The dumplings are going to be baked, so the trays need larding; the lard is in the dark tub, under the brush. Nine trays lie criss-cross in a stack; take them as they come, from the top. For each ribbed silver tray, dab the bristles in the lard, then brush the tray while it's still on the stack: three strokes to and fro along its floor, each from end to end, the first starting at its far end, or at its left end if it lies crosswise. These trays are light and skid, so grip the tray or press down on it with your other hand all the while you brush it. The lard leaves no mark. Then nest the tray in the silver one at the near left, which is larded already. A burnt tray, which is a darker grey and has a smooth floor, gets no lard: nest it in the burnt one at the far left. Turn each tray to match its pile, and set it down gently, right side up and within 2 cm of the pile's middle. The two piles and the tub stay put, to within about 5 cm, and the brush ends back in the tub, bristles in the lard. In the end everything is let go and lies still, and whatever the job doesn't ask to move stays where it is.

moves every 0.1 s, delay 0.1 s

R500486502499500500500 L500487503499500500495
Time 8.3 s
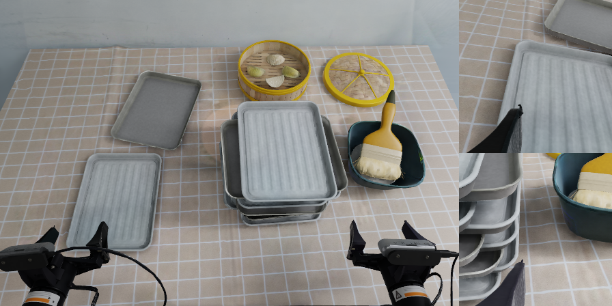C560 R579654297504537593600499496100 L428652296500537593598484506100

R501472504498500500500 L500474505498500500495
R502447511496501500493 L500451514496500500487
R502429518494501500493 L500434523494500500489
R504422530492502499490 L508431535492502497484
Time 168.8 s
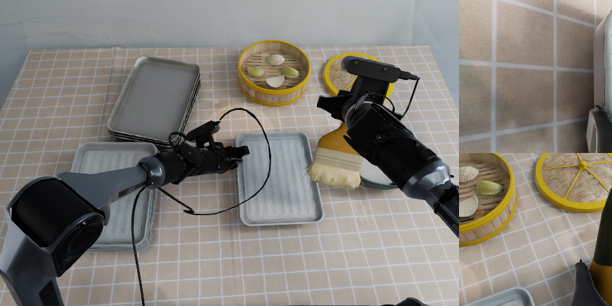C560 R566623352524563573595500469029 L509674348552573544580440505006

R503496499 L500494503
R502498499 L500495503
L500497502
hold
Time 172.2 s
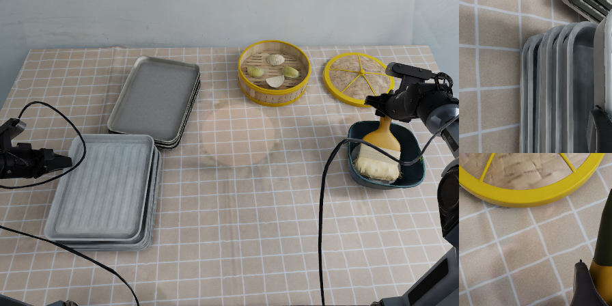C560 R605658374517584551595500468029 L411656336554573542581441501006

hold
hold
hold
hold
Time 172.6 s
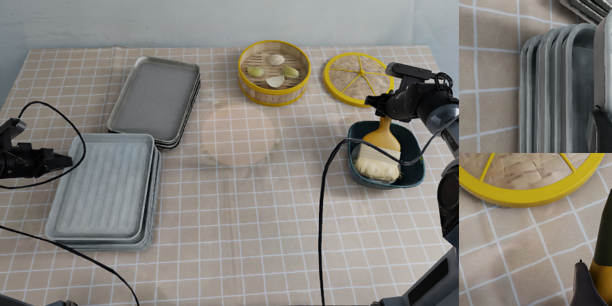C560 R605658374517584551595500468029 L411656336554573542580440501006

R500500500500500500526 L500504499
R500500500500500500526 L499508499
R500500500500500500521 L499510499
L498510500
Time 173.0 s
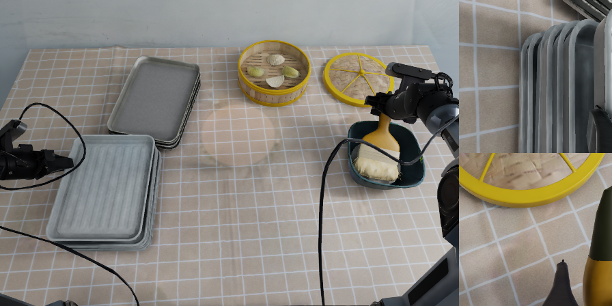C560 R605658374517584551595500468052 L411658335555573541580439501006

R498489493 L498508501
R496479486 L498506502
R494465476 L498504502
R493458470 L498502502
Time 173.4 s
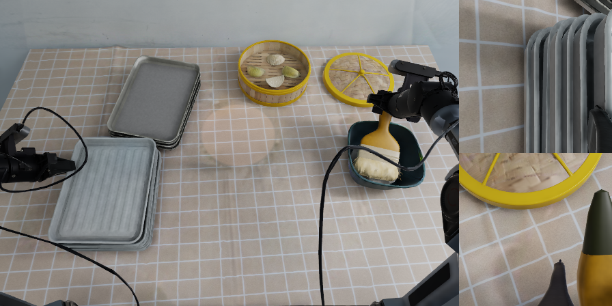C560 R605653372518583553595500468054 L411660335555572541579439500006

R492453465 L499499501500499502515
R492451463 L500497501500499501515
R494465471497500501500 L500497501500499501510
R496477481 L500497501
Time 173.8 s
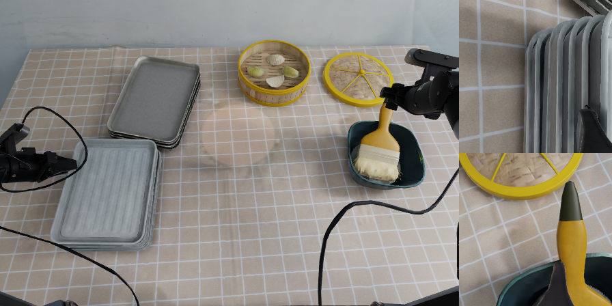C560 R603637362518583553594500467054 L411660336555572542579438502019

R498489491 L495493497
R498495496 L490489494501501503500
R499497499 L488483493501501503500
R499497499 L485478493501501504500
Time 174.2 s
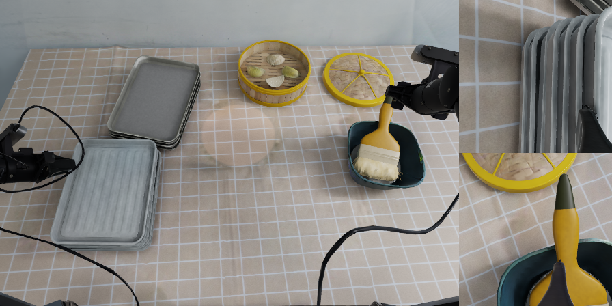C560 R603633359518584551594500467054 L411658335556571542578437503019

R499498500 L487471493504499506505
R499498500 L488466492507497508505
R499498500 L491460492517498508516
L494458493526499507514
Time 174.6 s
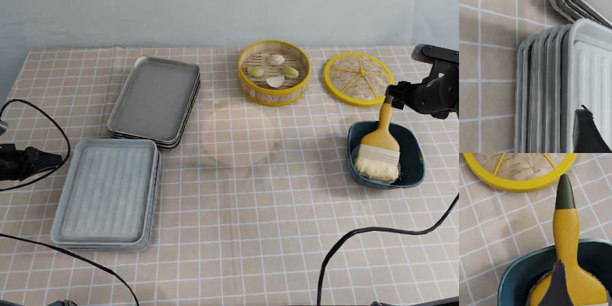C560 R602633359518584551594500467054 L407649333553570548579439501027

L498463494526500506514
L499469495522500506508
L499481497513500505500
L500491498506500504500
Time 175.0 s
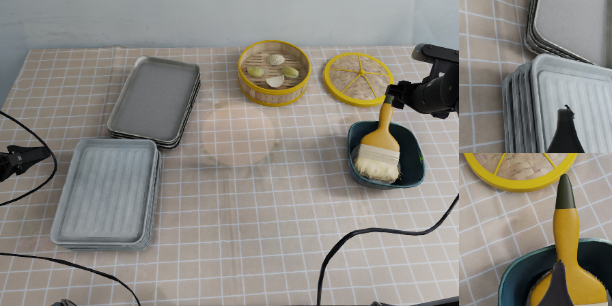C560 R602632359518584551594500467054 L406637331549557566582444488043

L500497499502501503500
hold
hold
hold
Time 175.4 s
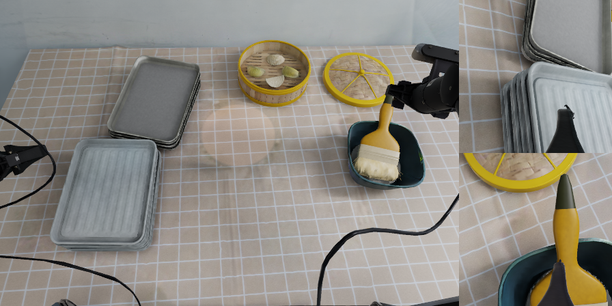C560 R602632359518584551594500467054 L406635331548556567582445486043

hold
hold
hold
hold
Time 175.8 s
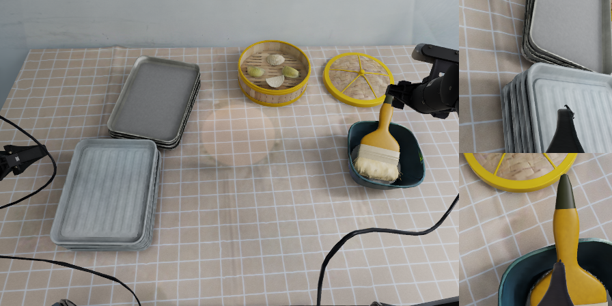C560 R602632359518584551594500467054 L406635331548556568583446485043

hold
hold
hold
hold
hold
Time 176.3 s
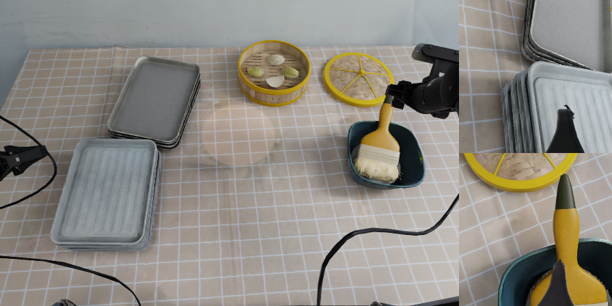C560 R602632359518584551594500467054 L406635331548556567583447485044

hold
hold
hold
hold
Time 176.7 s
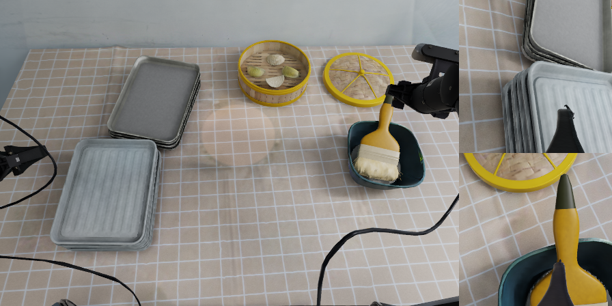C560 R602632359518584551594500467054 L406635331548556567583447485044

done
